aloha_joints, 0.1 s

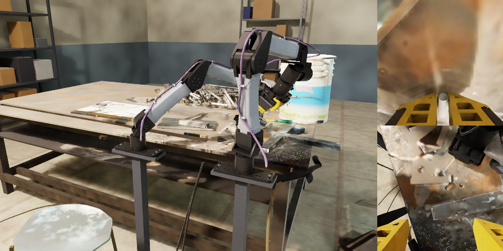R joints -23 83 73 -84 -30 -96, 238 -232 173, 13 49 -86, 95 -31 -3, 62. L joints -45 142 123 -72 0 1, 341 -116 12, -1 1 -100, -72 -70 0, 7. Camera -888 -466 454, 85 44 -30, 46 -89 0
[-0.782, 2.483, 2.155, -1.250, 0.000, 0.021, 0.07, -0.407, 1.454, 1.275, -1.471, -0.522, -1.667, 0.66]

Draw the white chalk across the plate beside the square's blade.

[-0.780, 2.449, 2.122, -1.239, 0.001, 0.023, 0.00, -0.408, 1.453, 1.275, -1.473, -0.524, -1.669, 0.67]
